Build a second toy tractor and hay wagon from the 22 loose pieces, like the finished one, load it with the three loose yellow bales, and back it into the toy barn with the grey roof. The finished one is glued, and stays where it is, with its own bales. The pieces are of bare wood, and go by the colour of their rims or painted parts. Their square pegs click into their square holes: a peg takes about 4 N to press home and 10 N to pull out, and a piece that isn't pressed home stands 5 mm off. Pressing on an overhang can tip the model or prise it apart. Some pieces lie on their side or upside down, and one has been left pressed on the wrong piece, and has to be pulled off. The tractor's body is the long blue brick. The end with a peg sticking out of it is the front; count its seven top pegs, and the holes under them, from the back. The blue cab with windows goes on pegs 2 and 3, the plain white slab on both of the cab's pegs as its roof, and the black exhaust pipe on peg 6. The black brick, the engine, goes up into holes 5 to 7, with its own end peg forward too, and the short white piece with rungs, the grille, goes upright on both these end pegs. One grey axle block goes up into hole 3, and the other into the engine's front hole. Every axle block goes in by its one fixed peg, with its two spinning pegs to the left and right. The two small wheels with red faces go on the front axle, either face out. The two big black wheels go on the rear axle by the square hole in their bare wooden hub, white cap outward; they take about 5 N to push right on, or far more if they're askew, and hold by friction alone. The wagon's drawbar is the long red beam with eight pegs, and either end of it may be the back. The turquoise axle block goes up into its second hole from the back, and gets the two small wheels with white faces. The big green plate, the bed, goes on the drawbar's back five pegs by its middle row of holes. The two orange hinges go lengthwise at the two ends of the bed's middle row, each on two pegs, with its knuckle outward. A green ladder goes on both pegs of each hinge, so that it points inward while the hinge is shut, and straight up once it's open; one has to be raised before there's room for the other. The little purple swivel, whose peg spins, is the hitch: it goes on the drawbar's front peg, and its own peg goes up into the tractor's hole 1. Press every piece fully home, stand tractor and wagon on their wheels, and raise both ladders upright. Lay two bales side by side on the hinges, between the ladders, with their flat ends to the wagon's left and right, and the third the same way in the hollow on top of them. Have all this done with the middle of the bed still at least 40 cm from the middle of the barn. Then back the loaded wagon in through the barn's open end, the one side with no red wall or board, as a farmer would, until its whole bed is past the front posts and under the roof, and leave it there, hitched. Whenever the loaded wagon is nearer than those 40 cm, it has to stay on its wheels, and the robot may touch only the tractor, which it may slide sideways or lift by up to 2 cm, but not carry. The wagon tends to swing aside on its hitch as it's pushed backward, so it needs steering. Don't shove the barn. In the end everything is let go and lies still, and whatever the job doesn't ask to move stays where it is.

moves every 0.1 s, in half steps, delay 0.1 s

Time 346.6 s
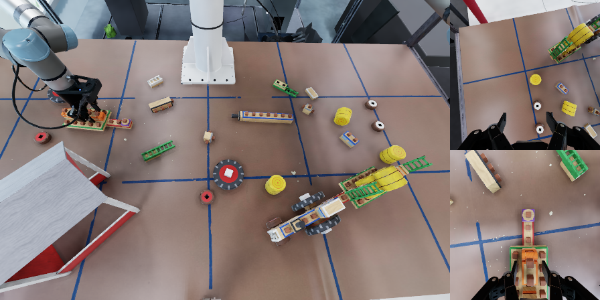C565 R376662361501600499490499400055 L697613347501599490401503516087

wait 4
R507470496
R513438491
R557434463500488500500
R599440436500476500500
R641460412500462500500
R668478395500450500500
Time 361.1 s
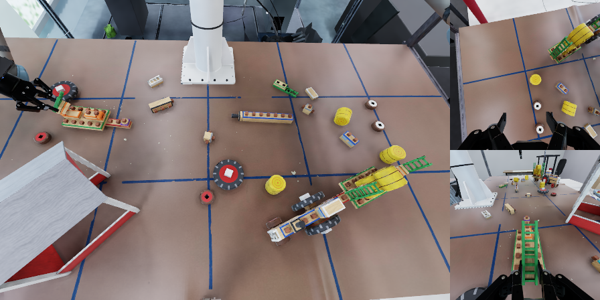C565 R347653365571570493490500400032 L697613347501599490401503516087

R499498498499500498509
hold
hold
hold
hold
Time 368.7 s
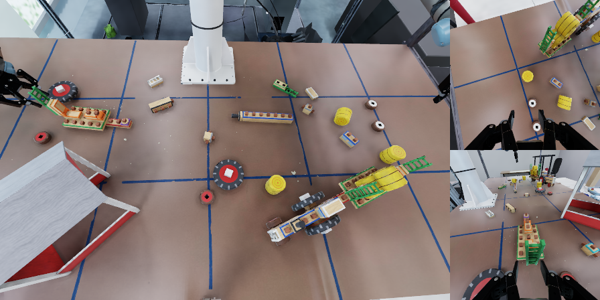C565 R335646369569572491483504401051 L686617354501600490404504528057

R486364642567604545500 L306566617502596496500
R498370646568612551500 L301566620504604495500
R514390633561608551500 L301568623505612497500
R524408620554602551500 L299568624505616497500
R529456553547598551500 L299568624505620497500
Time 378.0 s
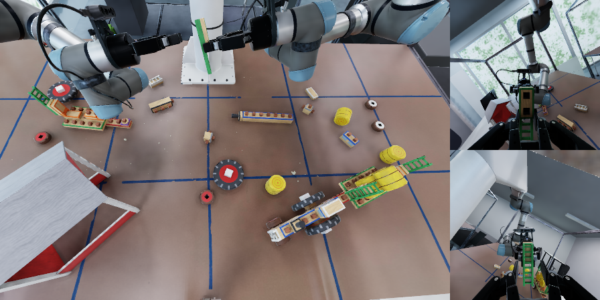C565 R475578366597483517507449414051 L489583365403517482493551586032

R580488513
R577488512
R569490511
R553490509501500497494
R540492507499500498494
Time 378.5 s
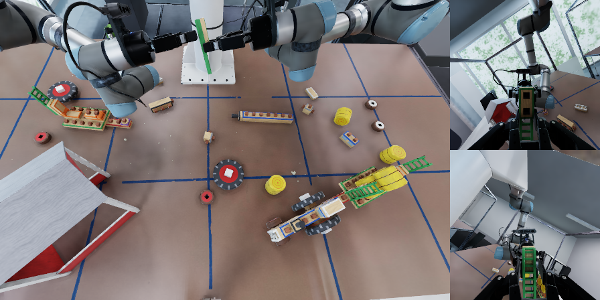C565 R486577368597482518507449414042 L489583365403517482493551586032

R527494504499500498494
R517496504
R510498501500500500487
R506498501500500500487
R503498501500500500487
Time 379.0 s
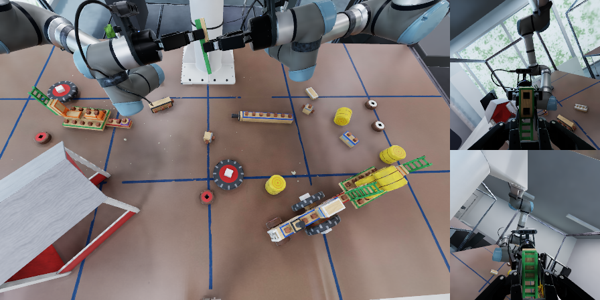C565 R490576369597482518507449414036 L489583365403517482493551586032

hold
R502498499500500500492
R502498499500500500492
R502498499500500500492
R500498500
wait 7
L500500500500500500514
L500500500500500500513
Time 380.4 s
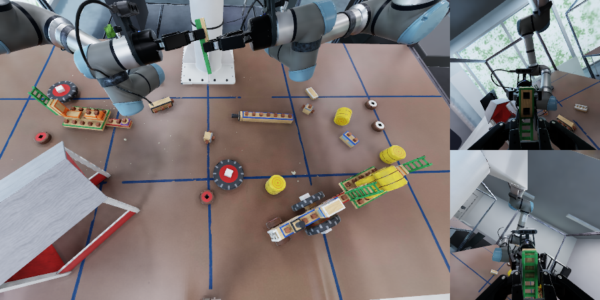C565 R490576369597482518507449414032 L489583365403517482493551586032

L500500500500500500513
L500500500500500500513
L500500500500500500507
hold
hold
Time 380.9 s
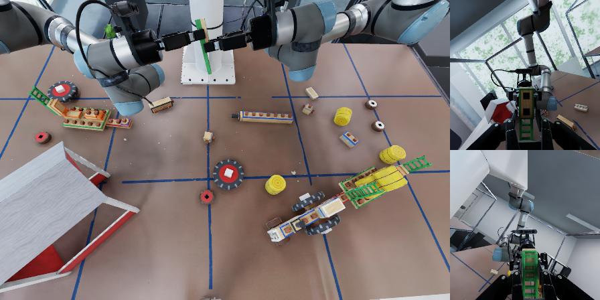C565 R490576369597482518507449414032 L489583365403517482493551586045

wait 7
L524496504
L548492508
L572488513
L590484514
L571486511
L552490507
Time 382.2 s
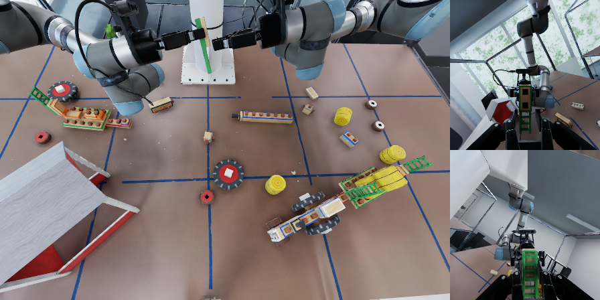C565 R490576369597482518507449414032 L496582366403517483494551586045

L531494504
L515496502
L507498500
L504498500
hold
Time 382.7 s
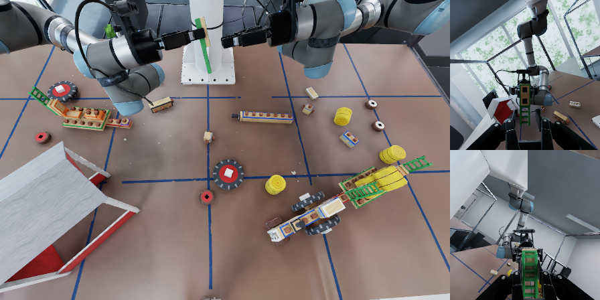C565 R490576369597482518507449414032 L501581367403517483494551586045

hold
hold
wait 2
R472520497503502508490 L530512507501498494500
R443538496504506514490 L561524513504496488500
R398566492508510531490 L599560525513492465500
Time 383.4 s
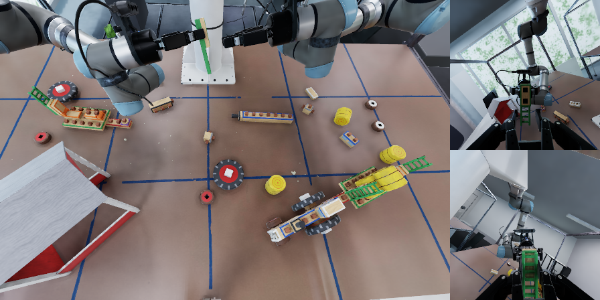C565 R489577368597483518507449414032 L502581367403518482494551586045

R361586491510516546490 L629592534520486447500
R334602490514520560490 L644614539529482427500
R317612489518526572490 L650626542535478414500
R308618490520528582490 L650628542538476407500
R303620489521532591490 L650628542540474403500
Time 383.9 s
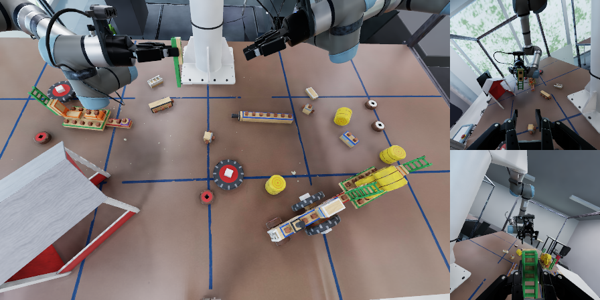C565 R469590367599507509511457411032 L520594371414546479500542591045

R303620489522532597490 L647624541541474400500
R301620490523534599490 L647622544541474400500
R302618491524534601490 L651624546542476399500
R302616491524536601490 L654626548542476399500
R300616493525536603490 L654624548539478406500
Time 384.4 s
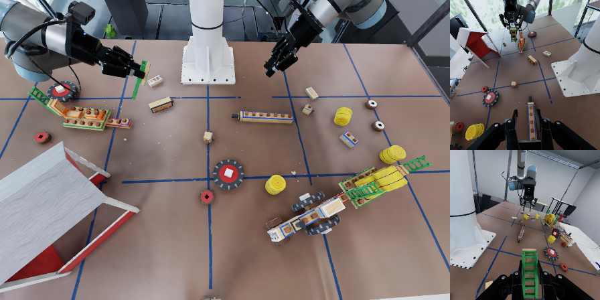C565 R440609364584554496513474404032 L541614377451586484503520598045

R299616494524536604490 L650620549535478414500
R294616494524534601490 L632604543528482430500
R293616495523532599490 L616592537521486444500
R292616493522530593490 L582564528514492463500
R293614495520530587490 L554544518508496476500
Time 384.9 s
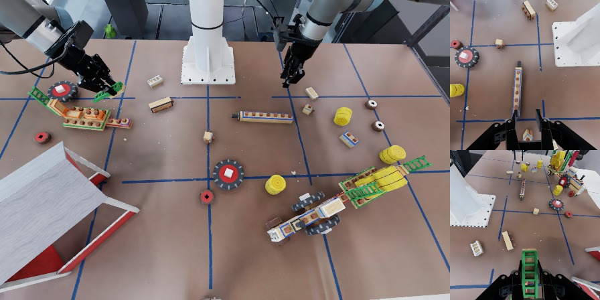C565 R410627363544590493504491401032 L562630383492600497497503600045

R307610495517526575490 L531526511506498487500
R321604496515522564490 L516514506503500493500
R357598496511516547490 L508508505
R389596497508510535490 L504506502
R430572498506506520490 L502504503
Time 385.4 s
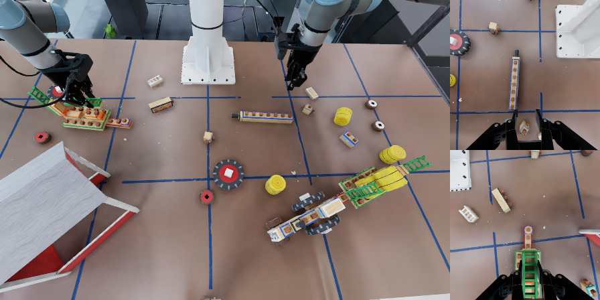C565 R382644362507600498493499400032 L567634385499600499496501600045

R458550501503504512490 L501504502
R478528500502502506490
R491514501
R497506499
hold
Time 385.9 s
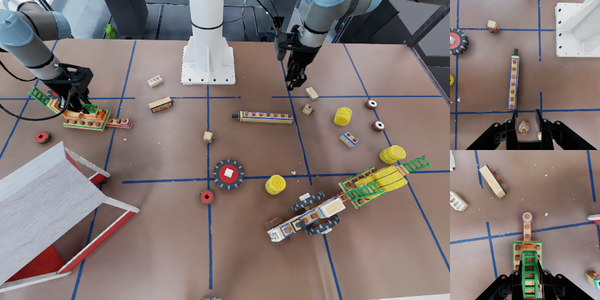C565 R375651361500600500491500400032 L568635385500600500496500600045

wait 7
R499506503
R499512506
R499512506
R496510505
R495508503
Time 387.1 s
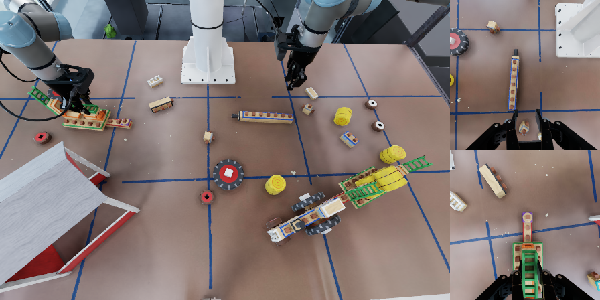C565 R376652362501600500491500400032 L567635385500600500496500600045

R495504503
R497504502
R497502502
R496502500
hold
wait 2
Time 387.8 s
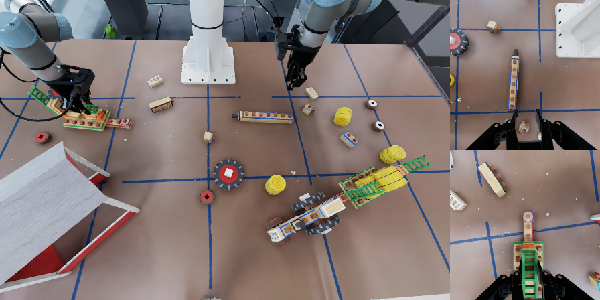C565 R375653362500600500491500400032 L567635385500600500496500600045

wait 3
R500500500
hold
R500502500
R500504500
R500504500
R501504502
R501504502
R501504502
R501506502
R501506502
R500506500
R500506500
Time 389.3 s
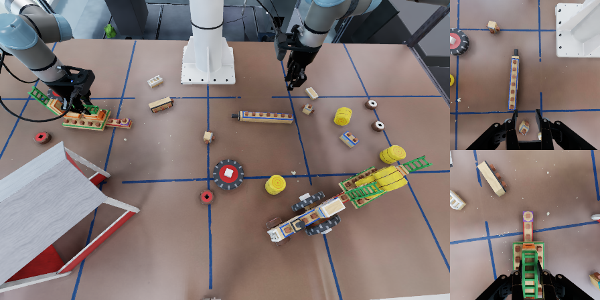C565 R375654362500600500491500400032 L567635385500600500496500600045

R502504499
R502504499
R503504501
R503506501
R503506501
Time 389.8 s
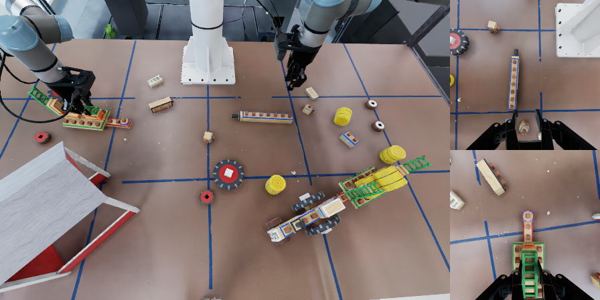C565 R375655362500600500491500400032 L567635385500600500496500600045

R502508499
R502506499
R502506499
R503506501
R503506501
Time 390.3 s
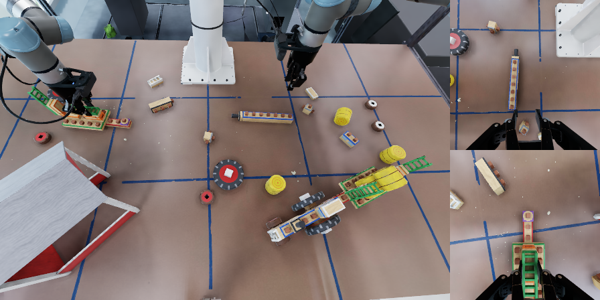C565 R375656362500600500491500400032 L567635385500600500496500600045

R501506502
R500506500
R500506500
R500500500
hold
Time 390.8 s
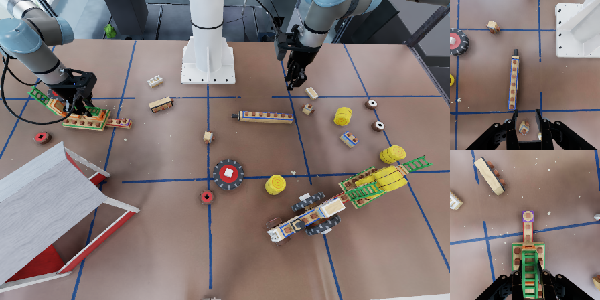C565 R375656362500600500491500400032 L567635385500600500496500600045

hold
R498496501
R498494501
R498494501
R498494501500500500524
R498494501500500500524
R498496501500500500524
R498496501500500500524
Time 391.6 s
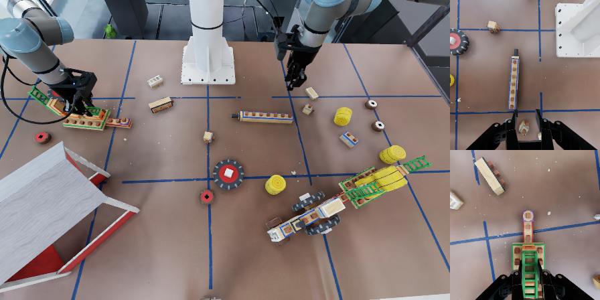C565 R375656362500600500491500400037 L567635385500600500496500600045

R498498501500500500513
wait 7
R498470494
R495440489
R471440447500494500500
R447448406500490500500
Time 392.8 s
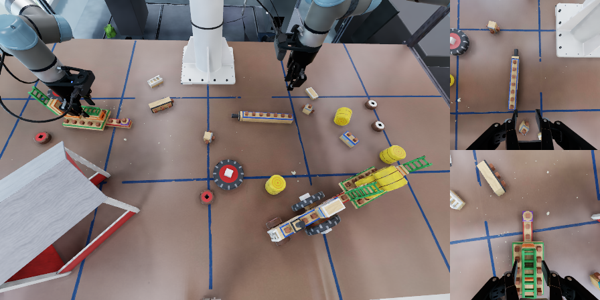C565 R375653362500600500491500400055 L567635385500600500496500600045

R425472368500482500500
R411494339500476500500
R401508323500472500500
R396514315500468500500
R395516313500468500500
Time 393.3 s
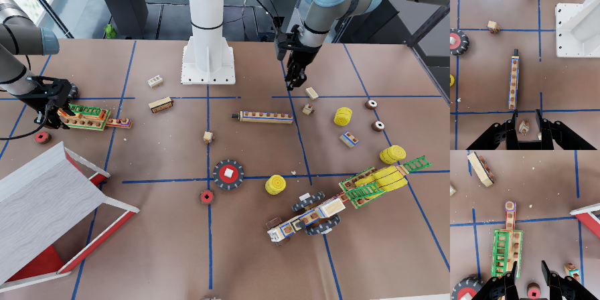C565 R364649343500600500500500400055 L567635385500600500496500600045

R395516313500468500500
R402518325500472500500
R410520337500476500500
R431536373500482500500
R448552405500488500500
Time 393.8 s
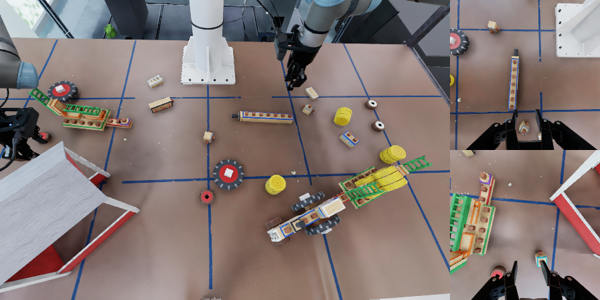C565 R349652316500600500516500401055 L567635385500600500496500600045

R468546440500492500500
R481534467
R491520482
R496510491
R498504494
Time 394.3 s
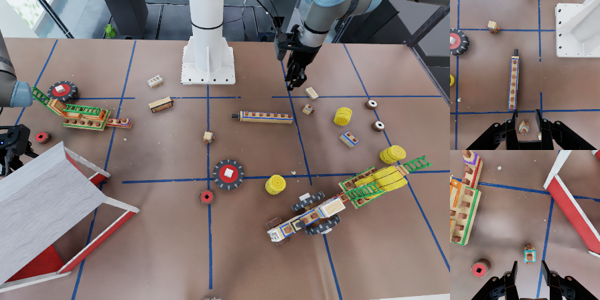C565 R344658307500600500520500402055 L567635385500600500496500600045

hold
hold
hold
hold
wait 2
R501530502500502500487
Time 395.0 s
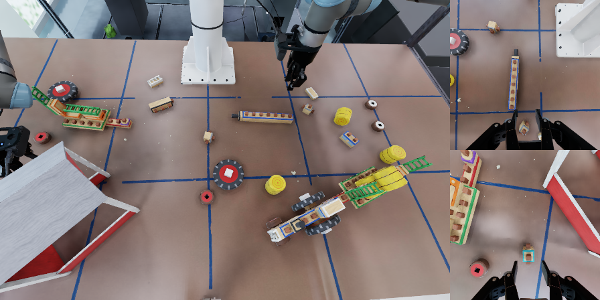C565 R344658306500600500520500402055 L567635385500600500496500600045

R501562502499502503487
R501580502499502503487
R502586503
R502572503500500500493
R502554503500500500495
